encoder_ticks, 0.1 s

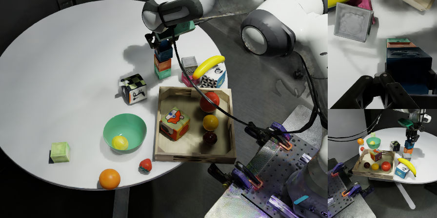R joints -4 43 -5 -86 4 129 15, 704 -106 156, -1 -1 -100, 41 91 -2, 48. Camera 85 590 1110, 37 -42 -83, -75 -66 0
2000,2535,1989,1071,2090,3511,2219,48

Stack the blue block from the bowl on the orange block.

1991,2553,1995,1098,2101,3505,2215,9
